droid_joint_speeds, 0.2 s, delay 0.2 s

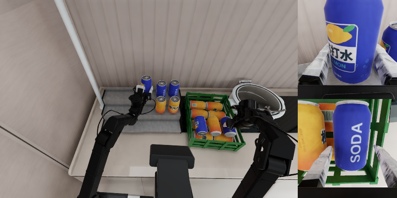R joints -13 106 -94 50 3 -10, 388 -411 142, 36 -6 -93, -4 -100 5, 75. L joints -25 129 -88 -54 11 3, 586 101 251, 97 -23 11, -23 -97 0, 66. Camera -46 46 843, 66 4 -75, 6 -100 -1

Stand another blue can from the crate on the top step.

[-0.01, 0.00, 0.16, -0.17, 0.04, 0.00, 0.66, 0.00, 0.33, -0.18, -0.33, 0.07, 0.07, 0.76]
